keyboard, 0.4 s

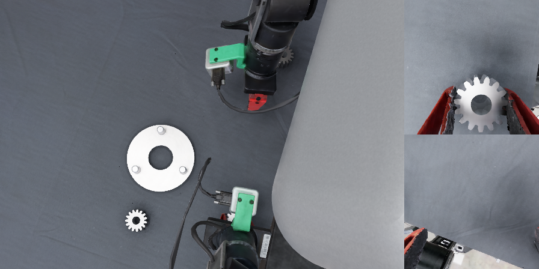R 93 663 230, -9 98 -20, 4 21 98, 90. L 63 730 -13, 9 92 37, 98 -2 -18, 42. Camera 779, 0 98 21, 100 0 0

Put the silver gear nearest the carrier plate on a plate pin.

R> x1 L> a29 r33 w20 x17
